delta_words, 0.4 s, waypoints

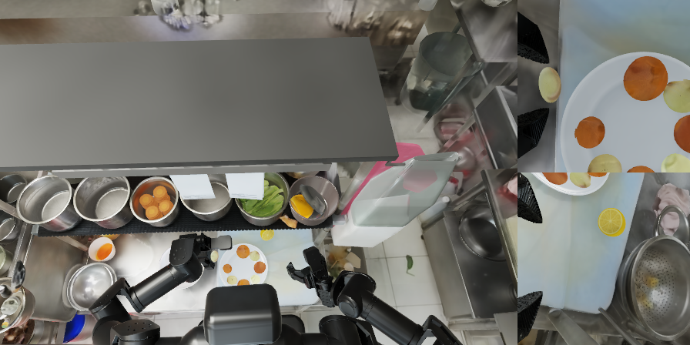R 163 1296 275, -22 79 58, 93 -1 37, 80. L -186 1384 304, 17 98 2, 7 1 -100, 55. Camera 1411, 0 90 45, 100 0 0

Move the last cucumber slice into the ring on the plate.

R right 0 tipaway 0 open 1 L right 3 down 10 tipaway 0 close 1
